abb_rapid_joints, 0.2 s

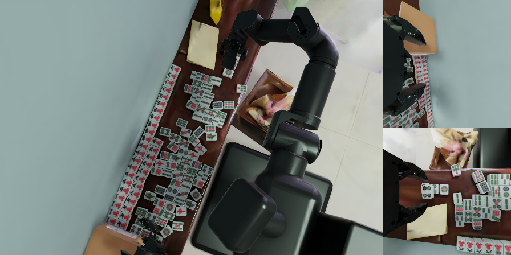R joints -5 -95 47 -87 -3 -8 43, 257 -600 79, -1 0 -100, 100 2 -1, 45. L joints 20 15 19 -162 48 80 18, 375 224 268, 81 -12 -57, -14 -99 1, 82. Camera 231 -30 1489, 5 -14 -99, -93 -36 0
T_ROB_R: MoveAbsJ [-4.7,-94.5,46.8,-86.5,-2.9,-7.6,42.9], vmax, fine, tool0;
T_ROB_R: g_MoveTo 44.8;
T_ROB_L: MoveAbsJ [20.3,15.4,18.8,-161.6,47.6,79.9,18.5], vmax, fine, tool0;
T_ROB_L: g_MoveTo 82.4;

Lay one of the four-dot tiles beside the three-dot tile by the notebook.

T_ROB_R: MoveAbsJ [-4.5,-92.0,46.0,-77.5,-1.3,-14.9,43.2], vmax, fine, tool0;
T_ROB_R: g_MoveTo 34.1;
